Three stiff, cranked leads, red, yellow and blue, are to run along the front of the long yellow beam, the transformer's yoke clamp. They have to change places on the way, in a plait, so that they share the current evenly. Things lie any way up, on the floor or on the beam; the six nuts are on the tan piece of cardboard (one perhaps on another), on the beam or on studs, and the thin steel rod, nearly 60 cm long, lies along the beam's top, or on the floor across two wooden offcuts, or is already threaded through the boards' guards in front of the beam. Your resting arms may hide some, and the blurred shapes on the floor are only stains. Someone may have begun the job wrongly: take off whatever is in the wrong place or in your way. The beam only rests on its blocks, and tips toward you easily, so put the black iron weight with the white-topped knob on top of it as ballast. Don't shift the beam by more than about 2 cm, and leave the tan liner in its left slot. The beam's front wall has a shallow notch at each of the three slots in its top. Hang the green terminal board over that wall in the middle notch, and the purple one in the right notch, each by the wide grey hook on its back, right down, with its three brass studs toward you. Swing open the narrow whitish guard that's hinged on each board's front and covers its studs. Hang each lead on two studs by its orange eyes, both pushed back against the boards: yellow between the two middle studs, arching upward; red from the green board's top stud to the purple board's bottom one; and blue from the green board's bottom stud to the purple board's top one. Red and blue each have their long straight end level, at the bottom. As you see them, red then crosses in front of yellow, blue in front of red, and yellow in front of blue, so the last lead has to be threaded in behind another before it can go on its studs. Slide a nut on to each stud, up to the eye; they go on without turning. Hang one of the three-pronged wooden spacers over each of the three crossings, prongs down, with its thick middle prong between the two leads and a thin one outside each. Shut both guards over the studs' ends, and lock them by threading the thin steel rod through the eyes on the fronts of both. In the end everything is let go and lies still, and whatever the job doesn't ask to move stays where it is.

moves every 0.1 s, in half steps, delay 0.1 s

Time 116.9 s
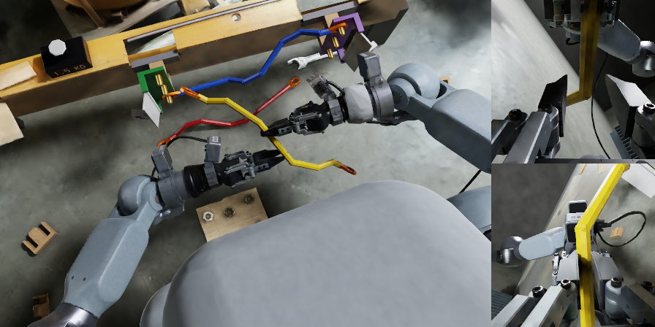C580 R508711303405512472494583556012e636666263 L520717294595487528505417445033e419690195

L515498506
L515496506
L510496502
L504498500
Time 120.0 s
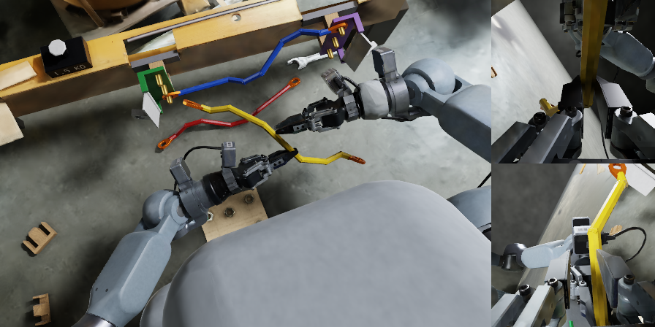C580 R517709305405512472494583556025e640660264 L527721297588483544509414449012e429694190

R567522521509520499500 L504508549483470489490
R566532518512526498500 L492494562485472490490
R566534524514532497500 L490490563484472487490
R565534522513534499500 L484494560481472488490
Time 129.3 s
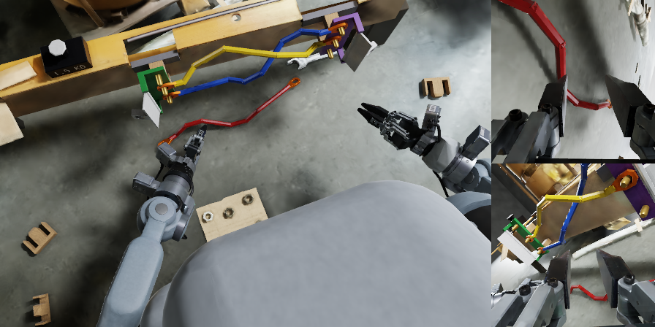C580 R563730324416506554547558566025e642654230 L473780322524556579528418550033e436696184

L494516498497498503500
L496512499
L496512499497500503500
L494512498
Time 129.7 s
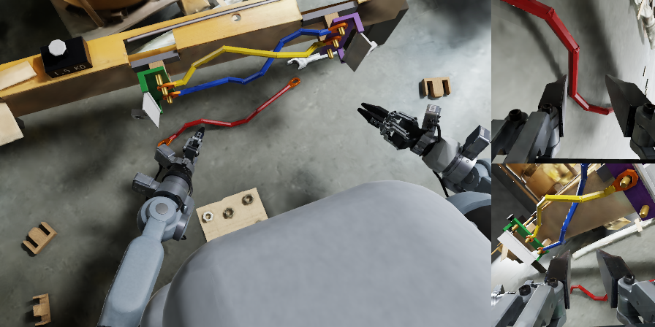C580 R563730324416506554547558566025e642654230 L471783321522558578529419552033e436696184

L496510499
L498506499
hold
L503496503
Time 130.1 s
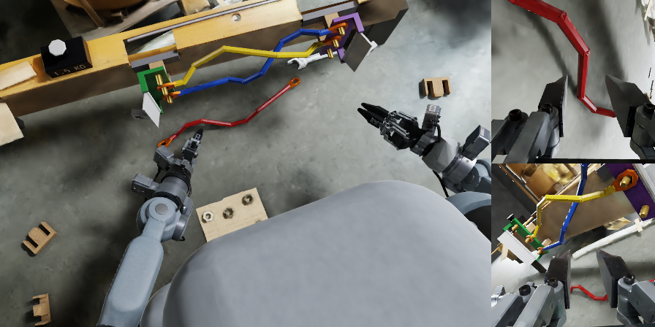C580 R563730324416506554547558566025e642654230 L470785320521559578529420553033e436696185

L504498501
L504498501
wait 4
L503514519497500503500
L507528535494498504500
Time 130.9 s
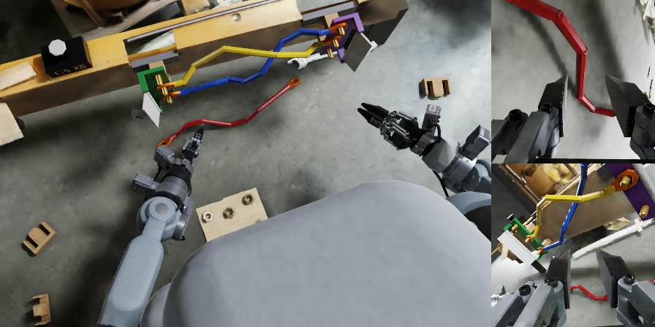C580 R563730324416506554547558566025e642654230 L471785321522559577530420553033e436697186

L505520530
L502522522
L500526522
L503522525497500501500
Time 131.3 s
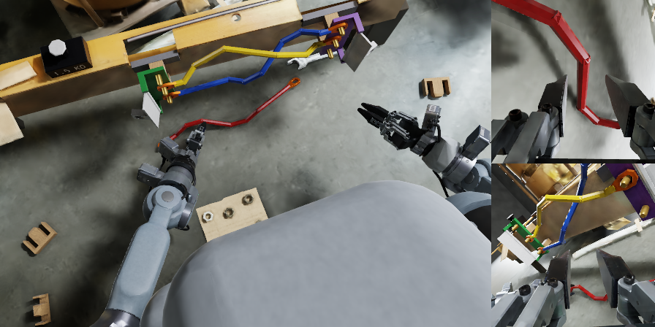C580 R563730324416506554547558566025e642654230 L472789327520561576530422555033e439699192

L501518520
L500512511
L501510507
L501510509
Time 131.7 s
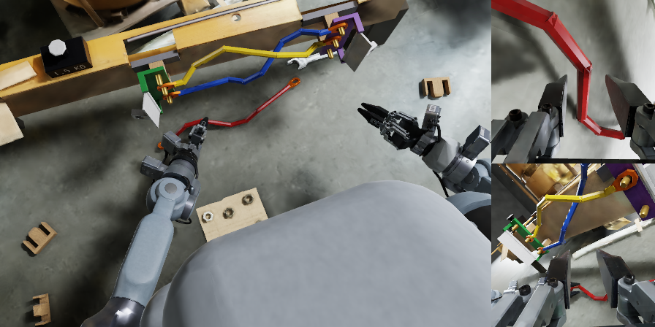C580 R563730324416506554547558566025e642654230 L473792330520562576531423555033e441701196

L502510512
L502512512
L503512510
L501508507
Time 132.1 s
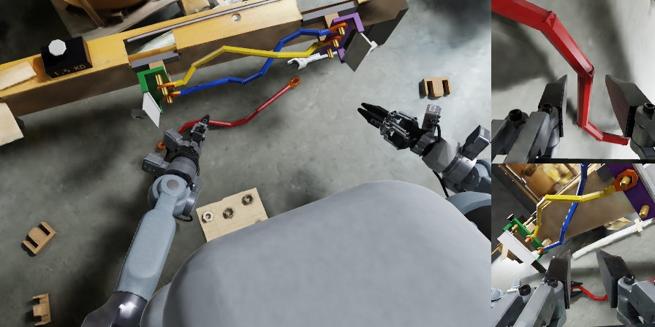C580 R563730324416506554547558566025e642654230 L473794333520562576531423555033e442701199

L499506502
hold
hold
hold
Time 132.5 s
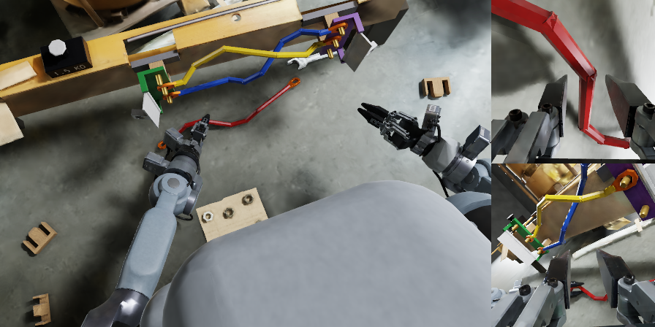C580 R563730324416506554547558566025e642654230 L473795333520562576531423555033e442702200

L500500500500500500467
L500500500500500500467
L500500500500500500477
L500500500500500500488
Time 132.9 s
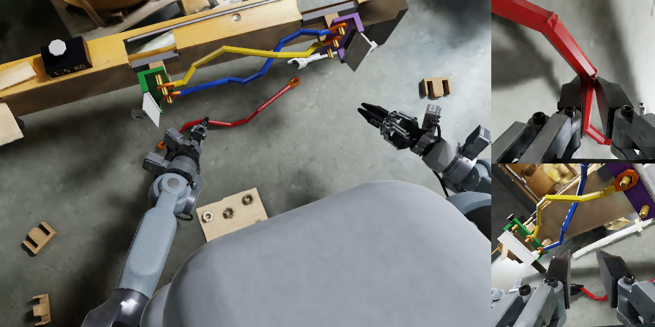C580 R563730324416506554547558566025e643654231 L473795333520562576531423555013e442701200

L500500500500500500488
L500500500500500500488
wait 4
R479500498507492492509 L500470500
R459500494515482484509 L500442500
R442494494518476481507 L509422495510504506490
R438494494519476480500 L520420487517510511490
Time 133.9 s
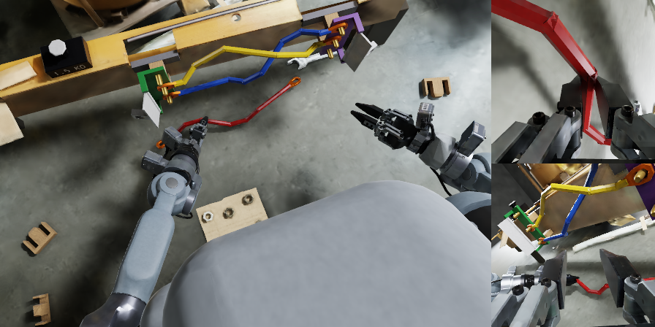C580 R558731323413510548546550573033e643654233 L473788333520562576532423555013e440701197

R457494495513484490500 L519454484510508506490
R457494494513484490500e498508510 L525458482516510509490
R446500489517478483500e498506514 L528448474524512516490
R436492498521476480500 L538446459525516519490
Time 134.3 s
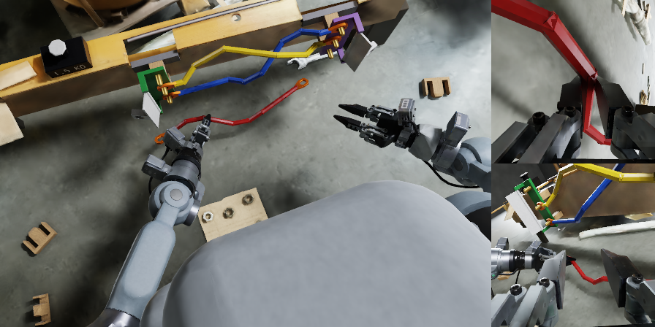C580 R549731321408516537540537584034e644653238 L477778330520555581542420543013e437698190

R434490497521474480500 L541442463526518517490
R433492490521474480500 L537442467526518517490
R433494490521474480500 L535442467527516519490e491484464
R433492490521474480500 L535442471527516519490e493486469
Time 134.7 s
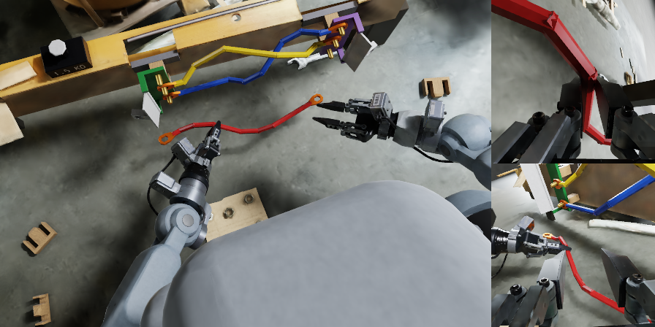C580 R537731320406526523528518594034e645653245 L484766323524542588558421522013e433694183

R434492493521474480500 L534444475526516517490
R432492492521474480500 L528442483526516517490
R432492492521474480500 L527442487525516519490
R432490492521474480500 L525440493525518519490
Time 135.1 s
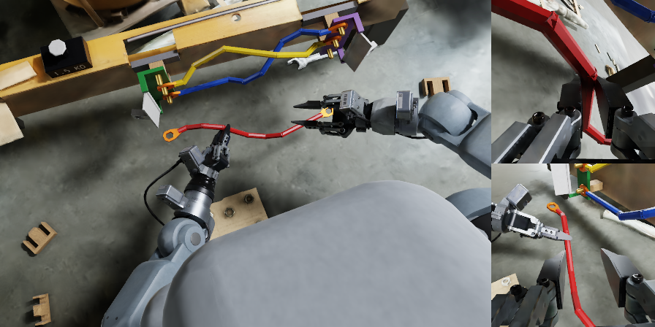C580 R525731319408538511512500599034e644655253 L490756319529529591570428500013e431692179

R432490492521474480500 L525440497527518519490
R457490495513484490500 L521440502527516519490
R478488495504494500500 L522440505527516518490
R495500496 L511460504518510509490
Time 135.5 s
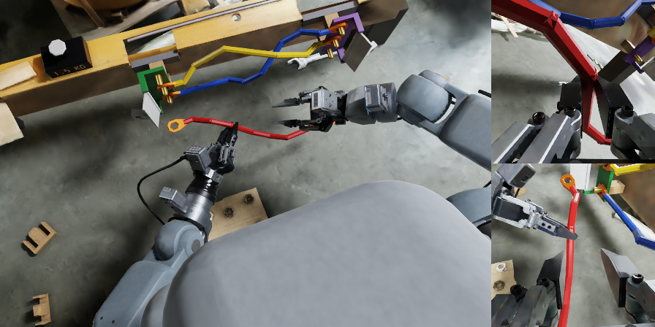C580 R515730318412547504498489599034e642658259 L495745318538517591578441479013e427690180

R497500497 L509466504514508508490e497500501
L514462503515510510490e497498501
L510460506517508511490
L502472505510504506490
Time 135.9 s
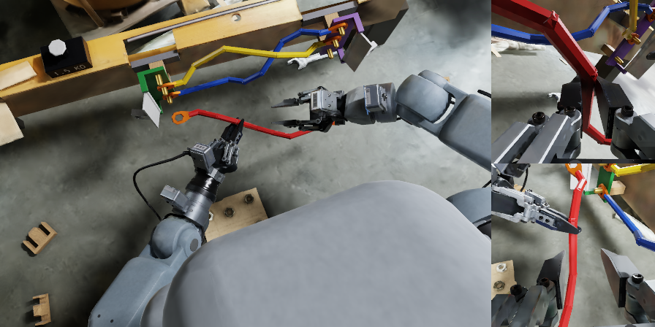C580 R515730318412547504498488599034e642658259 L498738319543510589580450467013e426690180

L503478503509504506490
L506478502509506506490
L505476504509506506490
L503478503509504506490
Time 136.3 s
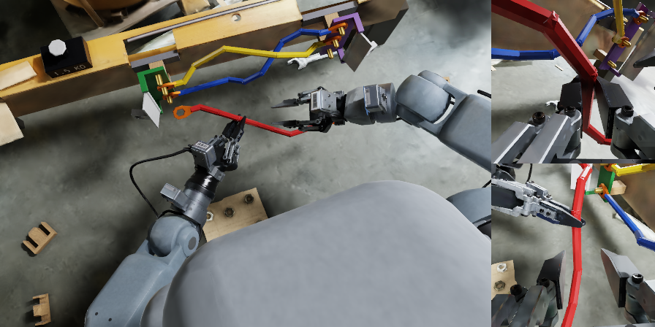C580 R515730318412547503498489599034e642658259 L499734319546507588581456461013e424689181

L506478502509504504490
L506480500509504504490
L506482502509504506490
L502488501
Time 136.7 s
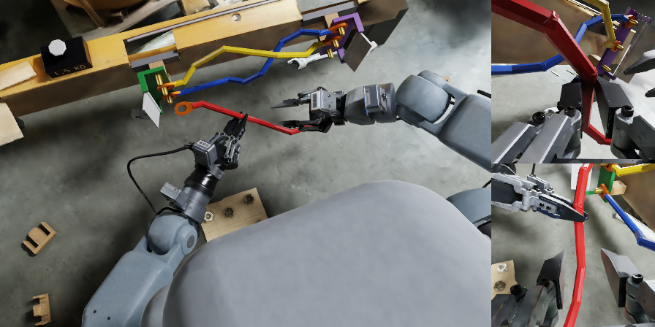C580 R515730318412547503498489599034e642658259 L500731319549504587581461456013e423689182

L499490502
L499492502
L499494502
L500494500
L500494500
L500496500
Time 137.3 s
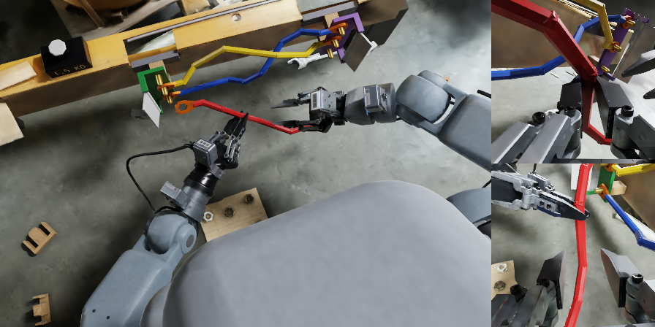C580 R515730318412547503498489599034e642658259 L500730320549504587581463455013e423689183

hold
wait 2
R485510500504504501500
R470520501507506503500
R458524498506508502500
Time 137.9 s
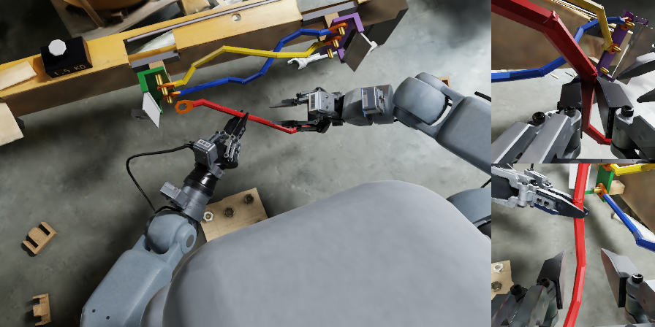C580 R513731318412547506499486599034e641660258 L500730320549503587581463455013e423689183

R460522503506508502500
R471514503504506501500
R477514504
R481512505
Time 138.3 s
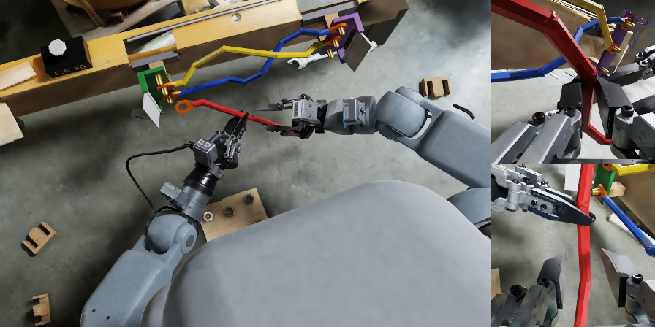C580 R506735318412545511503483599034e637667256 L500730320549503587581463455013e423689183

R481512505
R485510505
R492506503
R494506504
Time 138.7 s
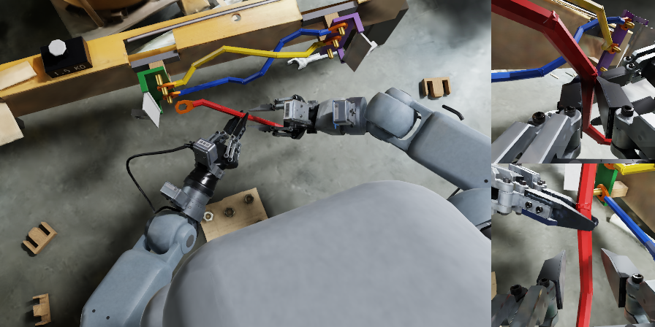C580 R502737318412545511503483599034e634671256 L500730320549503587581463455013e423689183

R491508505
R488510504
R488508504
R494506504
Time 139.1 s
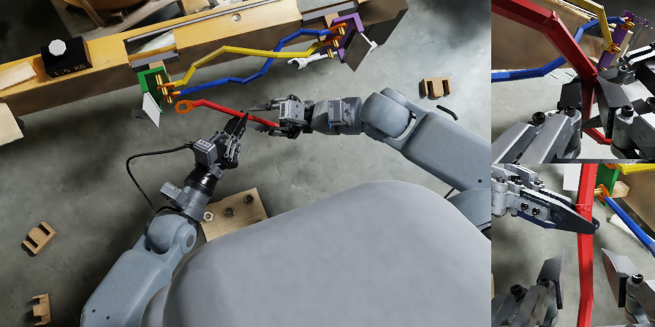C580 R500738319412545511504483599034e632673256 L500730320549503587581463455013e423689183

R501504503
R504504501
hold
R502502501500500500467
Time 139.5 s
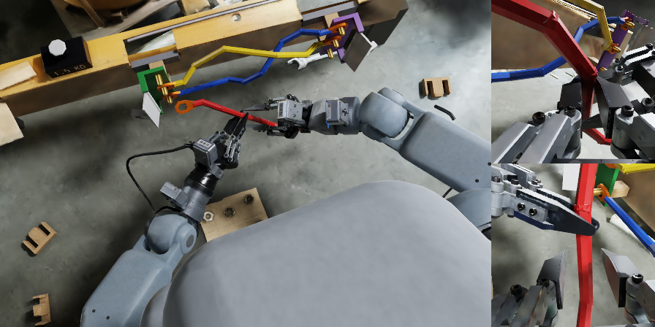C580 R499738319412545511504483599034e632674256 L500730320549503587581463455013e423689183

R502502501500500500467
R502502501500500500477
R500500500500500500489
R500500500500500500489
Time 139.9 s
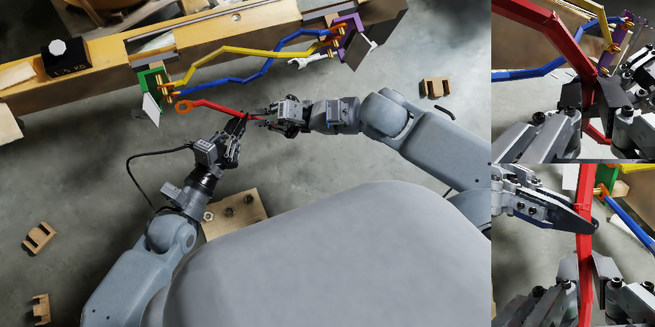C580 R499738319412545511504483599012e632674256 L500730320549503587581463455013e423689183

R500500500500500500489
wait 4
L500500500500500500514
L500500500500500500514
L500500500500500500512
hold
hold
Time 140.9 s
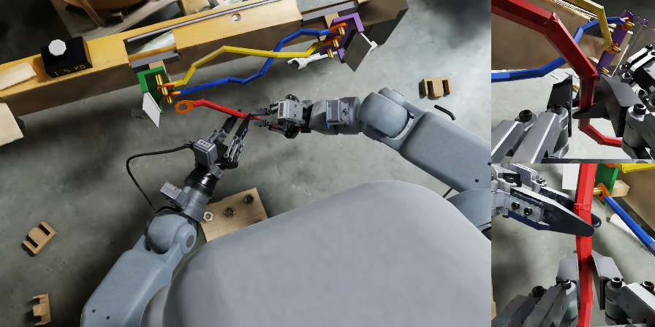C580 R499738319412545511504483599012e632674256 L500730320549503587581463455025e423689182

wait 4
R485482494513502505490 L489500480
R470464488526504510490 L477498461
R457446478530504516490 L468498446
R453442477532504517490 L467494442
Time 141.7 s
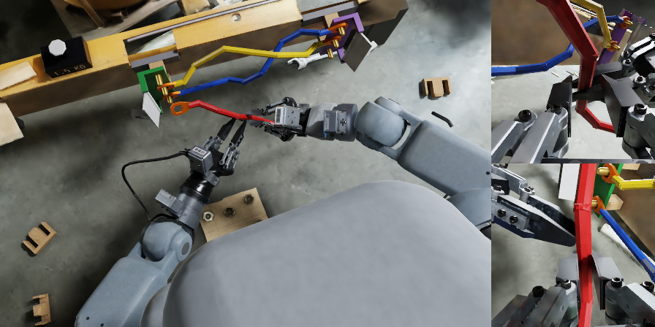C580 R496734318410540518507471596012e632674253 L497730315549503587581463455025e420686179

R453442477532504517490 L461492448501502498500
R453442477532504517490 L454490453503502497500
R453442479532504517490 L444490462505502498500e484468470
R453442479532504517490 L443492464505504498500e489472470
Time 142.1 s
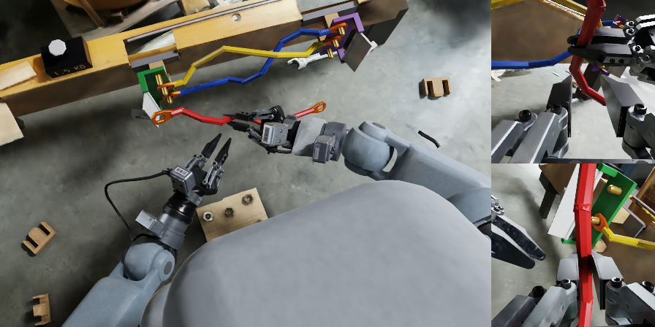C580 R487723315407524529513450585012e629677246 L489728304550501586580462454025e414678173

R454444479532506517490 L435494469507502499500
R454444479532506517490 L435496469506502500500
R455444478532504517490 L437498468504502500500
R456446480532504517490 L440494467505502498500e500480474
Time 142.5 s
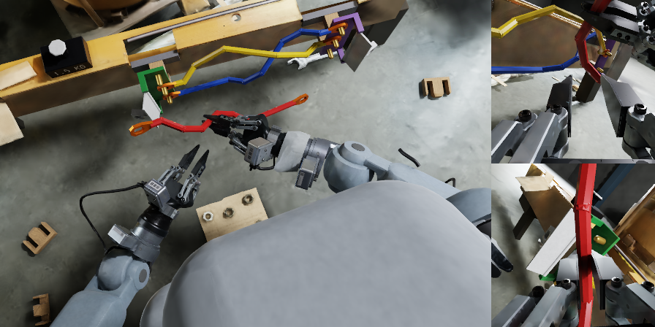C580 R478711311407505536523432570012e623683239 L477726298552496585578463450025e411672169

R455448482533506515490 L440494467505504498500e510486470
R455446482533506515490 L435496469504502500500
R455448482532504517490 L432496470506502500500
R457452485534504518490 L437496468507502499500e511492478
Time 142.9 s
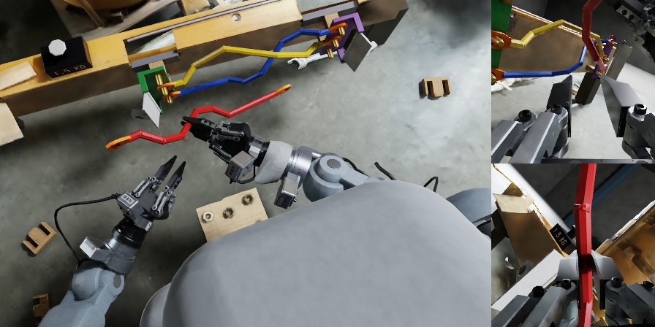C580 R469700307408486538533420551012e614689235 L465724291554491584576463447025e411668165

R460478486531504515490 L443498471e524500473
R467502487523504512490 L447498476503500499500
R472516489518504509490 L456496480
R483510495510502506490 L475502488e526510484
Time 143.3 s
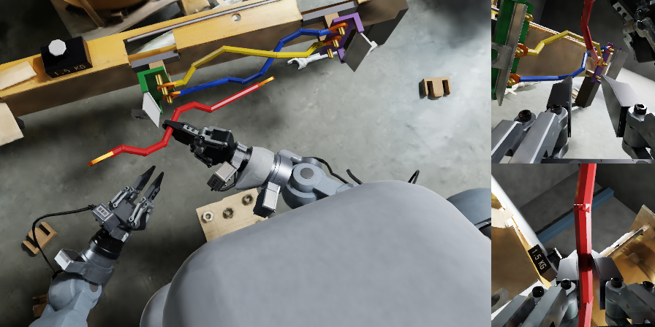C580 R462696303412470536542415532012e605694235 L455722286555487582575464444025e413667161

R488514497507500503490 L491502494e538520481
R490514498509502504490 L496500500
R488518497509502506490 L496498500
R488516497507500505490
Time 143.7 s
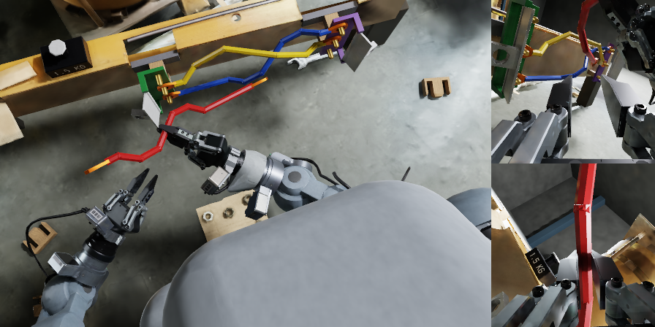C580 R460699302413464535545415526012e601697236 L453723285555488583575464445025e417669159

R490516498506500502490 Le532520491
R492512499506502502490 Le539524488
R492512499506502502490 L495498502
R492510499506500502490e491506522
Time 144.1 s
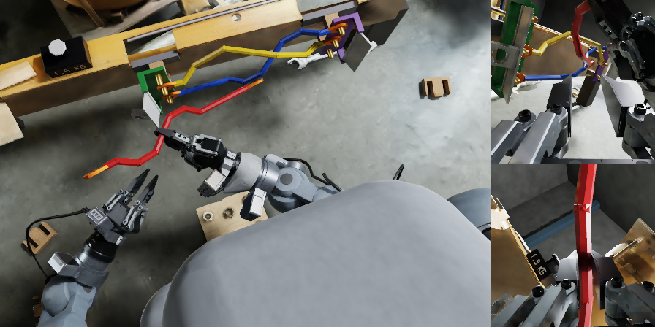C580 R458702302414461533547414522012e598698237 L453723285555488582575464444025e421671157

R496506500e498504521
Le521514496
Le519512497
hold
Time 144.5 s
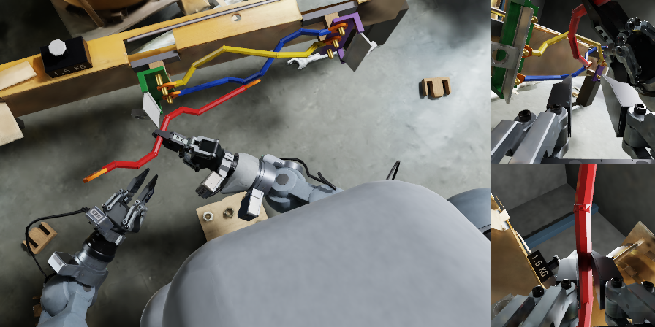C580 R457703301414460532547414520012e597699240 L453723285555488582575464444025e422671157

hold
hold
hold
hold
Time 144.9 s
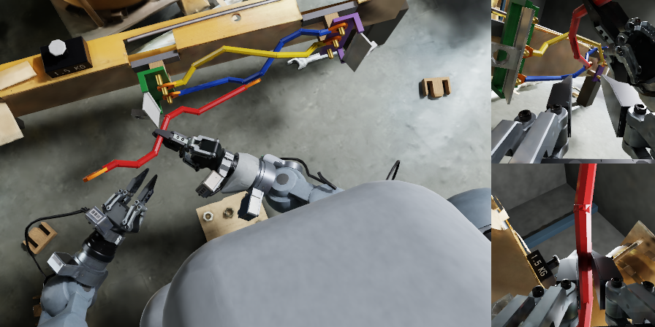C580 R457703301414460532548414520012e596699240 L453722285555488582575464444025e422672157

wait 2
R491498522501500503490
R484498545
R481498563503502503490
R485502569
